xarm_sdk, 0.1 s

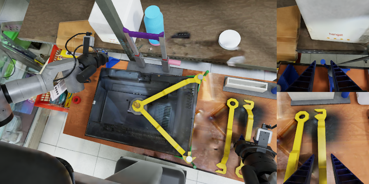R 243 -439 32, 61 -3 -79, -5 -100 0, 43. L 536 238 52, 71 1 -70, 2 -100 0, 38. Camera 179 -173 854, 22 23 -95, 18 -96 -20
right.set_servo_cartesian([242.5, -438.9, 31.9, -179.7, -37.5, -3.2])
right.set_gripper_position(349)
left.set_servo_cartesian([535.9, 238.0, 51.9, 179.8, -45.4, 1.2])
left.set_gripper_position(309)

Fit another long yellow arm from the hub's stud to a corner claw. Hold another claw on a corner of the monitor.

right.set_servo_cartesian([244.5, -438.1, 29.9, -179.7, -37.5, -3.1])
right.set_gripper_position(354)
left.set_servo_cartesian([538.2, 238.5, 51.6, 180.0, -45.4, 0.9])
left.set_gripper_position(310)
